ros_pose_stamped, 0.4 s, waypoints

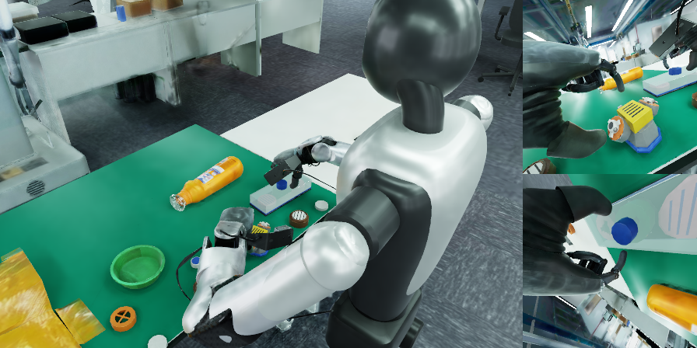R 483 -229 72, 4 -1 -100, 100 -6 4, 61, tips 42 102 119, 39 153 137, 23 110 67, 1 114 69, -21 114 67. L 372 46 99, 16 -34 -93, -74 58 -34, 68, tips 68 -91 133, 74 -150 141, 47 -101 73, 25 -111 71, 5 -114 70. Camera -179 653 886, 53 -62 -58, -76 -65 0
right_pose: {position: {x: 0.4833, y: -0.2286, z: 0.0725}, orientation: {x: 0.729, y: 0.685, z: 0.010, w: 0.016}}
right_gripper: {position: 0.0613}
right_thumb: {thumb_x: 0.0416, thumb_y: 0.1024, thumb_z: 0.1189}
right_index: {index_x: 0.0390, index_y: 0.1532, index_z: 0.1372}
right_middle: {middle_x: 0.0232, middle_y: 0.1102, middle_z: 0.0673}
right_ring: {ring_x: 0.0007, ring_y: 0.1140, ring_z: 0.0686}
right_little: {little_x: -0.0207, little_y: 0.1144, little_z: 0.0673}
left_pose: {position: {x: 0.3719, y: 0.0460, z: 0.0989}, orientation: {x: 0.418, y: -0.888, z: 0.193, w: 0.000}}
left_gripper: {position: 0.0680}
left_thumb: {thumb_x: 0.0682, thumb_y: -0.0910, thumb_z: 0.1332}
left_index: {index_x: 0.0739, index_y: -0.1499, index_z: 0.1412}
left_middle: {middle_x: 0.0469, middle_y: -0.1011, middle_z: 0.0725}
left_ring: {ring_x: 0.0254, ring_y: -0.1109, ring_z: 0.0714}
left_little: {little_x: 0.0045, little_y: -0.1143, little_z: 0.0702}

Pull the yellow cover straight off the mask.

right_pose: {position: {x: 0.4832, y: -0.2306, z: 0.1026}, orientation: {x: 0.729, y: 0.684, z: 0.010, w: 0.015}}
right_gripper: {position: 0.0673}
left_pose: {position: {x: 0.3719, y: 0.0460, z: 0.0988}, orientation: {x: 0.418, y: -0.888, z: 0.193, w: 0.000}}
left_gripper: {position: 0.0665}
left_thumb: {thumb_x: 0.0679, thumb_y: -0.0904, thumb_z: 0.1335}
left_index: {index_x: 0.0741, index_y: -0.1504, index_z: 0.1412}
